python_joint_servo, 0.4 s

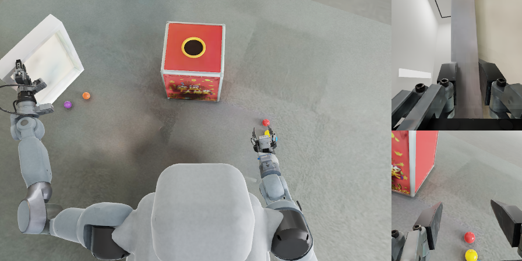R joints -100 65 29 119 5 -14 9, 415 -280 303, 92 -2 -38, 11 -95 30, 57. L joints 52 -37 -27 -58 45 -7 -19, 648 698 492, 96 24 12, 9 15 -98, 20. Camera 1 8 1490, 32 0 -95, -1 -100 0
right.servo_j([-1.752, 1.131, 0.502, 2.084, 0.079, -0.239, 0.163])
right.gripper.move(0.057)
left.servo_j([0.904, -0.637, -0.474, -1.005, 0.778, -0.114, -0.340])
left.gripper.move(0.020)

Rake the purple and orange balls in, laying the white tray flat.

right.servo_j([-1.730, 1.211, 0.693, 2.090, 0.350, -0.523, 0.135])
right.gripper.move(0.058)
left.servo_j([0.872, -0.647, -0.469, -0.962, 0.788, -0.105, -0.350])
left.gripper.move(0.000)
